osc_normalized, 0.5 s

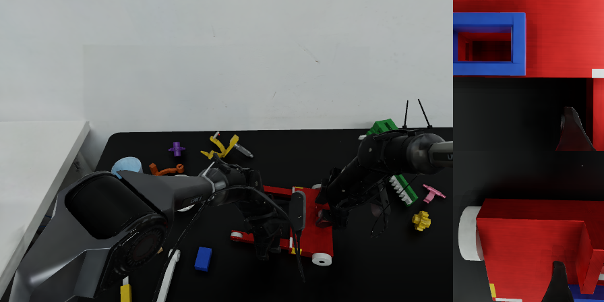R 353 -171 60, 8 27 -96, -98 19 -3, 52. L 303 -62 27, -7 -36 -93, -98 20 0, 35. Camera 20 25 635, 68 3 -73, -1 -100 -4

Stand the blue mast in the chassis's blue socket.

[-0.009, -0.039, 0.182, 0.005, -0.008, -0.001, -0.08, 0.008, 0.062, 0.163, -0.004, -0.001, 0.000, 0.28]
